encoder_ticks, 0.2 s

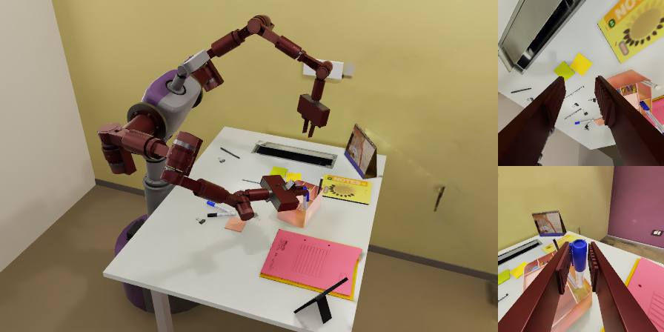R joints 38 70 -46 -88 127 -30 -9, 636 -81 203, 66 71 -24, 70 -70 -14, 18. L joints 118 -85 -97 -59 7 -72 125, 559 285 257, -12 -4 -99, 79 -60 -8, 33. Camera 918 -1470 1279, -29 77 -56, 94 35 0
2475,2845,1519,1048,3492,1702,1942,18,3386,1085,945,1372,2130,1230,3465,33

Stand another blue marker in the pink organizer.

2453,2848,1520,1063,3471,1696,1949,11,3386,1085,945,1372,2130,1230,3465,33
